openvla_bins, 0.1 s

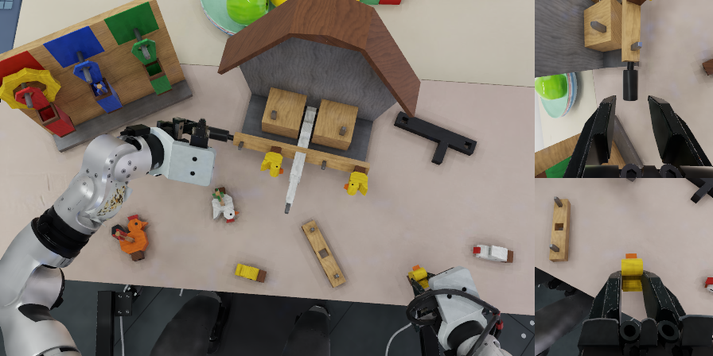R 223 149 732, -26 -48 83, 92 -38 6, 18. L -99 -58 758, 53 -22 82, -19 91 37, 31. Camera 820, 0 -24 -97

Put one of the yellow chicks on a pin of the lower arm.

122 124 128 136 133 117 0 128 128 128 128 128 128 100
